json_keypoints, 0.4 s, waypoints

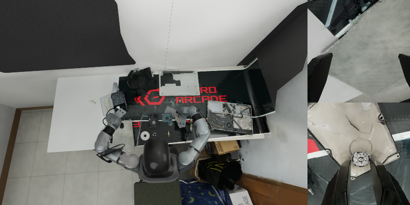R 301 -186 14, 1 0 -100, 24 97 0, 21. L 254 266 83, 0 0 -100, -62 -78 1, 81. Camera 67 17 1096, 31 0 -95, -4 -100 -1
{"right": {"points": [299.2, -185.7, 134.0, 295.9, -206.1, 14.0, 305.6, -166.1, 14.0]}, "left": {"points": [254.3, 266.9, 202.8, 222.4, 226.6, 83.1, 285.2, 306.1, 82.6]}}

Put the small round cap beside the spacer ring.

{"right": {"points": [296.5, -183.6, 128.0, 292.0, -200.9, 8.1, 300.0, -166.8, 7.9]}, "left": {"points": [254.5, 266.8, 202.7, 222.2, 226.3, 83.1, 285.3, 306.2, 82.4]}}
